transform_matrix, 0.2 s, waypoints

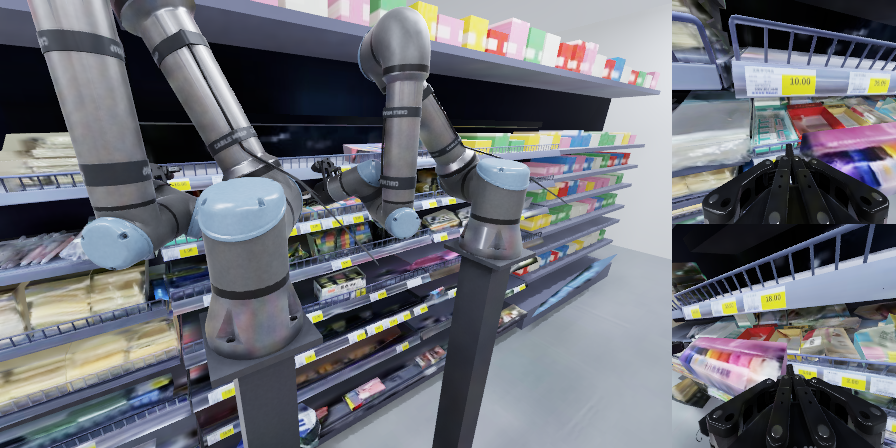R 446 59 498, 80 43 -43, 37 -90 -22, 0. L 477 403 498, 84 -25 -48, -23 -97 11, 0. Camera -396 392 732, 82 -47 -31, -50 -87 0
right matrix: 0.480 0.365 0.797 0.446 -0.020 -0.904 0.426 0.059 0.877 -0.221 -0.427 0.498; gripper: 0.000
left matrix: 0.491 -0.232 0.840 0.477 -0.022 -0.967 -0.255 0.403 0.871 0.107 -0.480 0.498; gripper: 0.000

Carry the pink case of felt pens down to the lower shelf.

right matrix: 0.480 0.371 0.795 0.444 -0.024 -0.900 0.434 0.065 0.877 -0.227 -0.423 0.480
left matrix: 0.488 -0.238 0.840 0.477 -0.018 -0.965 -0.263 0.401 0.873 0.113 -0.475 0.480
